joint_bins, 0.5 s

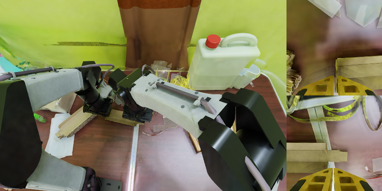R joints 53 125 97 -59 0 57, 255 114 45, 2 5 -100, -7 -100 -5, 0. L joints 9 97 53 -48 4 13, 263 261 27, -1 -7 -100, -7 -100 7, 3. Camera 63 30 575, 48 14 -87, 17 -98 -7

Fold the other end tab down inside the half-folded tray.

128 131 124 135 128 128 0 128 128 128 128 128 128 0
